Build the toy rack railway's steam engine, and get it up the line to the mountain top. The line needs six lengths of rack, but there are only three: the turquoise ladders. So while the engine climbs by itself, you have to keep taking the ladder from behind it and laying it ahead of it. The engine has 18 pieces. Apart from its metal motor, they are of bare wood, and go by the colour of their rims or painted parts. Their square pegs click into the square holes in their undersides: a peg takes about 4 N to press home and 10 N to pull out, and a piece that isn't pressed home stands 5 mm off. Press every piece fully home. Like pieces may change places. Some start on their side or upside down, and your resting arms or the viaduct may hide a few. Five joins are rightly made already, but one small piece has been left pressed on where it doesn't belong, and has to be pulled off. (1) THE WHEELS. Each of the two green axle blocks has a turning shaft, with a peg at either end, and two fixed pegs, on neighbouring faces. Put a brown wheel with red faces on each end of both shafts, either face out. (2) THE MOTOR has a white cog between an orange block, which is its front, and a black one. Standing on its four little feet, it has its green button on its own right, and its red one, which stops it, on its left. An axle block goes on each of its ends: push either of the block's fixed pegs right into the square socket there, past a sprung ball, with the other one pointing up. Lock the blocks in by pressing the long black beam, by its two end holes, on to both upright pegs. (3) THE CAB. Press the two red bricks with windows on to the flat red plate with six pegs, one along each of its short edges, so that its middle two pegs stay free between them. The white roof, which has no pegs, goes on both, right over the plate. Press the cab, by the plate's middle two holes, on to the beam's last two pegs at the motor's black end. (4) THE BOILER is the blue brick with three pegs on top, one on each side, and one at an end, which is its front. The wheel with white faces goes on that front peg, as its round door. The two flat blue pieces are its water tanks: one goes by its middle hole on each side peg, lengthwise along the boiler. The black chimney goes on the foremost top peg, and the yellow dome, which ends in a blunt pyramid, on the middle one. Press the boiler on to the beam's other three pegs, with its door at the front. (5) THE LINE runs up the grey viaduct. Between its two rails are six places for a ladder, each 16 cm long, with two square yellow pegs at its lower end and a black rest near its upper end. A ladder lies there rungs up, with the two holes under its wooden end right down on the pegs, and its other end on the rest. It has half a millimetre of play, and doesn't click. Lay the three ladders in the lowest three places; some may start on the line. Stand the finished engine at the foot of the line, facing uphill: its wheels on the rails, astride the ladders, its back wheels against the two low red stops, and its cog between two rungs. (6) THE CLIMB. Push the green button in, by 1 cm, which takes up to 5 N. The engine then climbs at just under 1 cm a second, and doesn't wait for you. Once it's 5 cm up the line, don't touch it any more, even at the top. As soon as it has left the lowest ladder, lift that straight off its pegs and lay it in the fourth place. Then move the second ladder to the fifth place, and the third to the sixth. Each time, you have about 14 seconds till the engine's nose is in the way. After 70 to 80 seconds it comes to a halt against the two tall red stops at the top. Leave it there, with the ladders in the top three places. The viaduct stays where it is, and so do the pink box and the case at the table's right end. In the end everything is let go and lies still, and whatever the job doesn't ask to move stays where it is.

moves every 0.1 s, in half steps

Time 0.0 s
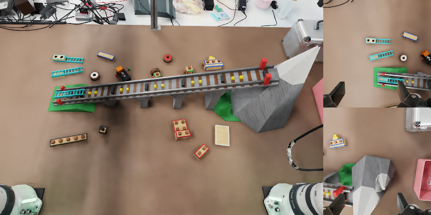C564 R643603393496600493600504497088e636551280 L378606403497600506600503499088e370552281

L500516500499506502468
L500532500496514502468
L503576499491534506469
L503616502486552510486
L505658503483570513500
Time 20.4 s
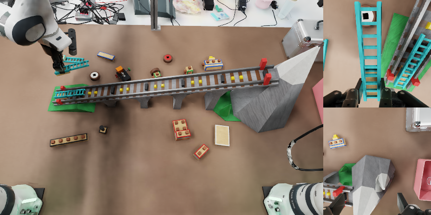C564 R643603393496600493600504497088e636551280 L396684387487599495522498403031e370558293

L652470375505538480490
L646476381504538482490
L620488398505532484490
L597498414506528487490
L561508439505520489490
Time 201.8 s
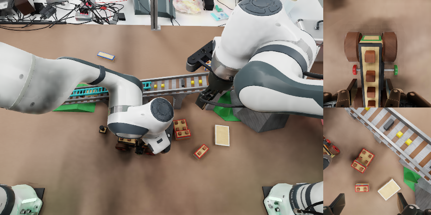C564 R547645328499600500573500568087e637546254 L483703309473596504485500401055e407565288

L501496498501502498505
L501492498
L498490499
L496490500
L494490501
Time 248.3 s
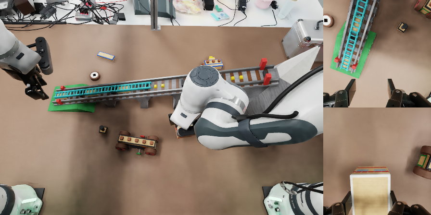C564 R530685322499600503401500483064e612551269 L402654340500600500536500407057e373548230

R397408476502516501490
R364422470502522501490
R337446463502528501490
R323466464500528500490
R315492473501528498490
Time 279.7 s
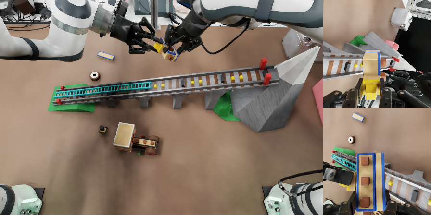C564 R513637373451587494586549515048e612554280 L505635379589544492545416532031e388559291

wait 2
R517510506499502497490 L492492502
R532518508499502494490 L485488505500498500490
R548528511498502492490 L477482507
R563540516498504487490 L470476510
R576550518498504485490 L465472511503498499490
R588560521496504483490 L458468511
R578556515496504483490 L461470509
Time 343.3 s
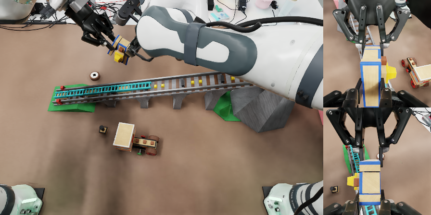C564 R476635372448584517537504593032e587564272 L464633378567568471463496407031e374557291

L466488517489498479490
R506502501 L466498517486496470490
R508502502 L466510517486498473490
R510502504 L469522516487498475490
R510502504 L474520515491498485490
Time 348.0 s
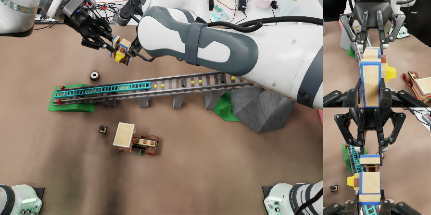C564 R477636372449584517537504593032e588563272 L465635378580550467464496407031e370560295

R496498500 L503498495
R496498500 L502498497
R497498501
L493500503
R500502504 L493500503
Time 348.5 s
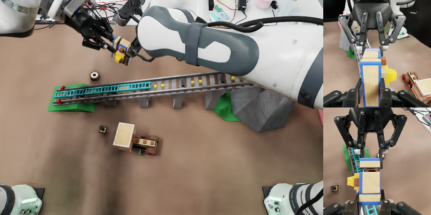C564 R477635371448584517536504593032e588563272 L466635377580550467463497407031e370559295

R494498506501500503490 L501502498
R489492507 L511504493500502500490
R483488508504500505490 L519504488
R478484510503500507490 L527506484497504498490
R477482511505500508490 L530506481
R475480510505502508490 L531508479
R477482511505502508490 L528508482
R477482511505502508490 L528508482
R477482511505502508490 L528506482
R477482511505502508490 L528506482
R483490508504502505490 L520506487
R490496508501500503490 L514504492498502499490
R497502505 L507502497
R502506504500500500490 L499502502500500500490
R502506504
R502506504
R502506504
R502506504
R502506504
R502506504
R502506504
R502506504
R502506504
R502506504
R502506504
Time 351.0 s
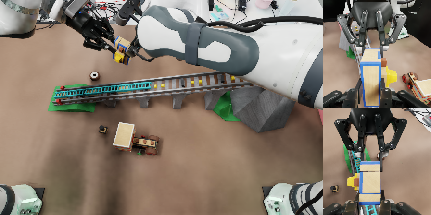C564 R477635371448584517536504593032e588563272 L467635377580550467463496407031e370559295

R501504503
R501504503
R501504503
R501504503
R501504503
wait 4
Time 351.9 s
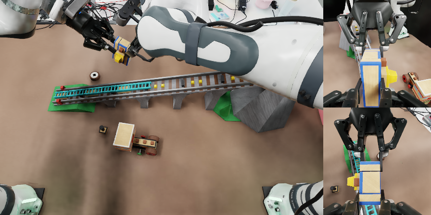C564 R477635372448584517536504593032e588563272 L467636377580550467464497407031e370559295

hold
hold
L499498502500500500526
L499498502500500500526
L499498502500500500526
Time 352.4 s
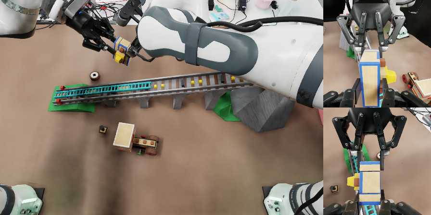C564 R477636372448584517537504593032e588564272 L466636377580550467464496407046e370559295

L500498500500500500517
R491488492 L503498499500500500505
R487480487
R487480487
R488482488
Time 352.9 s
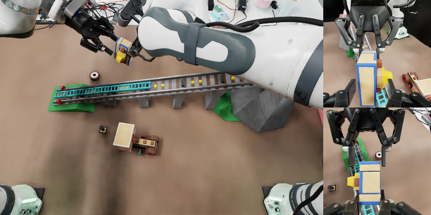C564 R477637373449584517536503593032e587564273 L466635377580550467463496407057e370559295

R494488491
R500492493
R504496498
R506498499
R506502499 L492494505
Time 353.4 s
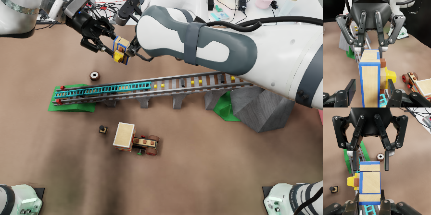C564 R476635372448584517536503593032e588564272 L466635377580550467463497407057e370559295

R506504499 L480488509
R506504499 L461476518
R506504499 L441466523
R506504499 L424476528504504505519
R504502498 L416492530507508511519
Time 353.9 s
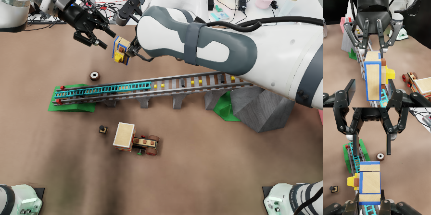C564 R477636372448584517536504593032e588564272 L460630380580549467463498407065e369559295

L416540530520520524518
L417580531529532532500
L420620538541544540500
L423648544545550544500
L425664553549554547500
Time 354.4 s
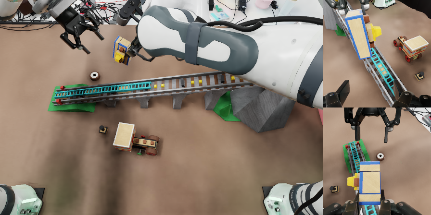C564 R477635372448584517536504593032e588563272 L444646385559573465443507418076e369562298

L428670556552554549500
L425670557554554550500
L421666555555556548500
L420658549553554547500
L419652544551552548500
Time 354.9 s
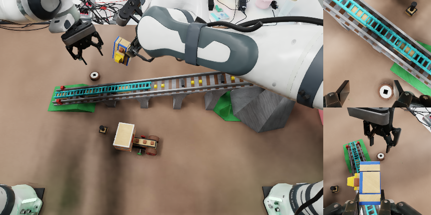C564 R477636372448584517536504593032e588563272 L431676394523596481417509445076e373566304

L427630535545546542500
L437610527539540536500
L453576518526530526500
L464552513519522519500
L475528510512514512500
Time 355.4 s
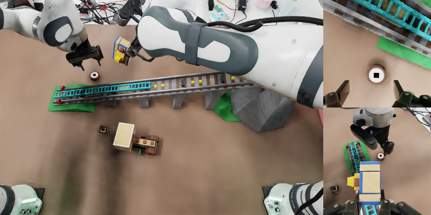C564 R477636372448584517536504593032e588563272 L423692398503600497407502463076e376568305

L483516508507510507500
L487510506506506506500
L487510506504506505500
L488510504504504505500
L488510504504504505500
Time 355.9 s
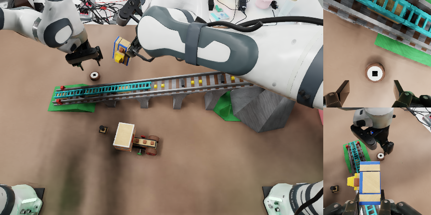C564 R477636372448584517536504593032e588563272 L422693399501600499406501465076e376568305

L491510504505504503500
L496508502
L498504499
hold
hold
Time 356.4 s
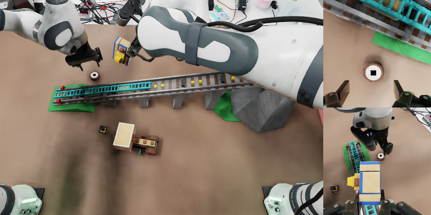C564 R477636372448584517536504593032e588563272 L421695399500600500406500467076e377568306

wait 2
L500514500
L500532500
L500554500
L502572501
L505580503
L507580504
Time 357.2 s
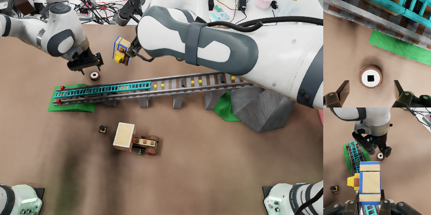C564 R477636372448584517536504593032e588563272 L420704399500600501405500469076e377571308

L507566504
L507552507498494499500
L506534509500494500500
L507522511500492500500
L506514513500492500500
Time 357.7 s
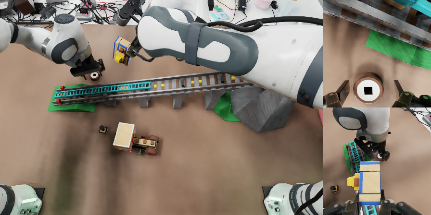C564 R477636372448584517536504593032e588563272 L420712398500600500405501469076e377575312

L506508513500492500500
L508508514500494500500
L507508511500494500500
L507508511500494500500
L507508511500494500500
L507508511500494500460
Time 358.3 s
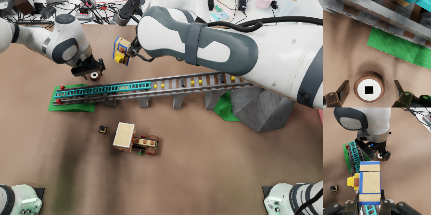C564 R477636372448584517536504593032e588563272 L420712399500600500405501468075e377576312

L505506508499496502460
L502504504499498502460
L500500500499500502460
L498500496499500502460
L496500495497500501460
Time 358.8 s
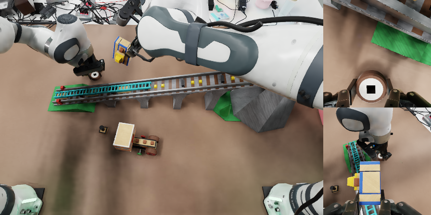C564 R477636372448584517536504593032e588563272 L421713400500600501406501466052e378577313

L496500495497500501460
L496500495
L498500496
hold
hold
R500500500493504503490 L499490497
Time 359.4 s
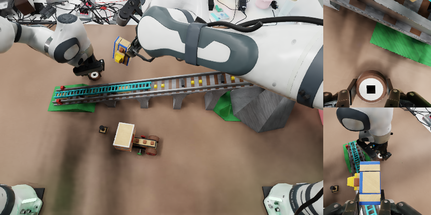C564 R477636372448584517536504593032e588563272 L421713400500600500406500466052e378577313

R502498501487508506490 L499480497
R502496501470520514490 L501458498
R501492503455530524490 L501438498
R497486505439540535490 L508418495498494496490
R495482509429548543490 L512404488494486494490
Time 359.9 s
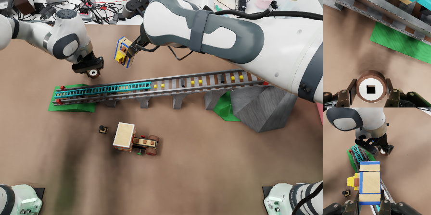C564 R479636371443582507550528582032e589563274 L420708400498600499406498465052e378575312

R493480507422552546490 L525396478484464488490
R491478506421554548490 L535392470474446482490
R491478504420554547490 L547390466464430478490
R492482502420554547490 L554388465457420474490
R496482500420554547490 L558388467453414469490
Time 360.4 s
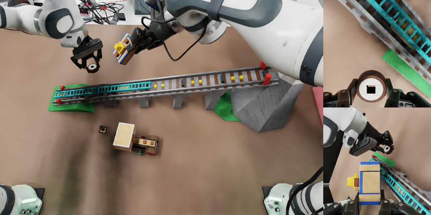C564 R478634373423564494558573535032e592564279 L426690395511598481426495433052e376571308

R498482499420554547490 L561388470451410465490
R503478499420556547490 L561386470450412462490
R506476499420556547490 L561384470449412461490
R510474499420556547490 L562380468448416459490
R512474500420558547490 L560378467446416457490
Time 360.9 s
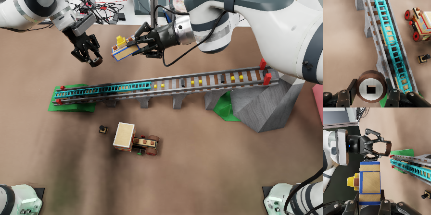C564 R477633373408538498538589474032e594562281 L438671390548581467471479407051e370569307

R514476504422556543490 L560376464447420453490
R517480506424556540490 L556378459445420452490
R516482508434550535490 L552380454445424448490
R518484509444544529490 L548382452446426446490
R516488508461532521490 L542388451449432445490
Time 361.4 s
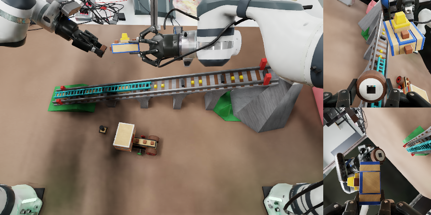C564 R478631373403520512506573432032e597560279 L450649386586545475502449414051e365563300

R515490509474524515490 L539394451452436445490
R514490511485518509490 L530410455459446451490
R513492513491514506490 L522426460467454458490
R513492513495512504490 L510450469477466472490
R512494512497510505490 L502466478487474483490
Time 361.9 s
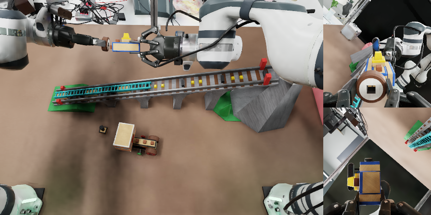C564 R479630373403518516500567426032e598559278 L457634381599512494505428431051e365557290

R512494512498510503490 L495482485494482491490
R511496509500508504490 L492488490499488497490
R509496505 L491492495500490500490
R505498503 L490492496502492501490
L492492498503492499490
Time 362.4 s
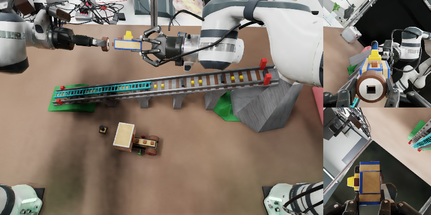C564 R480629374403516520495566425032e599559278 L457633380599510497505426433051e365555288

L493492496503492499490
L493494496502492501490
L494498494503494502490
L498502496
hold
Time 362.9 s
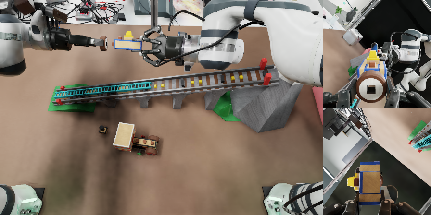C564 R480629374403516520496567426032e600559278 L456631379600510500507426433051e366554285

L501506503
L501504506
L501502506
L501500506
L501500506
L502500504
L502500504
L502500504
L510500504499500497490
L517500503499500494490
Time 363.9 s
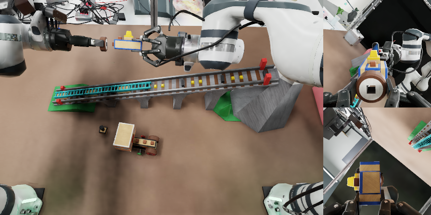C564 R480629374403516520495567426032e600559278 L456631379599510501508427432052e366553284

L524502503
L527504502
L527506502
L524506503
L523506505
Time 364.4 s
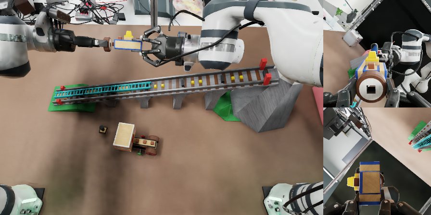C564 R480629374403516520495567426032e600559278 L460632378600509501507427432052e367554285

L520504505
L517504506
L515502507
L512502507
L509502508
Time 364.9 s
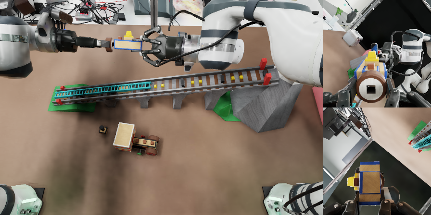C564 R480629374403516520495567426032e600559278 L461632378600509501507427432052e367554286

L509502508
L510502506
L509502505
R495498497 L508500502
R494498494 L506500499
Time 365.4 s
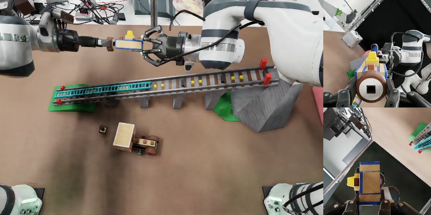C564 R481630375403516521495567426032e600559278 L462632380600508501506426433052e366555287

R493498493 L504500498
R493498493 L502500497
R493498493 L502498497
R493498493 L503498495
R493498493 L503498495
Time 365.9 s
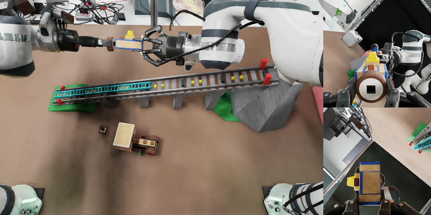C564 R481630375403516521495567426032e600559278 L462632380600508501506426433052e366555288

R493498493 L503498495
R493498493 L503498495
R493498493 L503498495
R493498493 L494500501499504497490
R493498493 L483502508498506496490
R494498494 L480502506498506496490
L476500504498506496490
R503502502 L480498502498506496490
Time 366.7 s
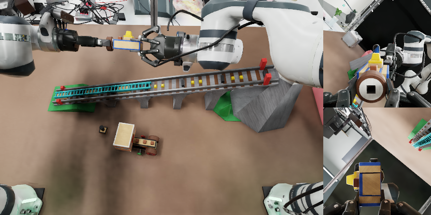C564 R479628373403515519496567426032e599559278 L461633381600507500505426433052e366556289

R509506505 L481496500
R512508507 L480496502
R511508509 L477496502
R511508509 L480496502
R512508507 L485496502
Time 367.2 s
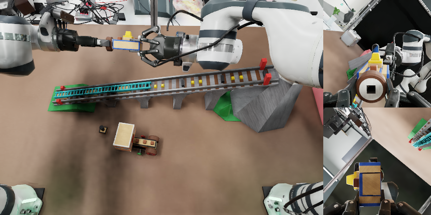C564 R479629373403515519496567426032e599559278 L461633381600506499504426433052e365556290

R510506506 L493496503
R509502505 L503500499
R507494504 L510504495
R505490503 L514506492
R504490500 L519506493
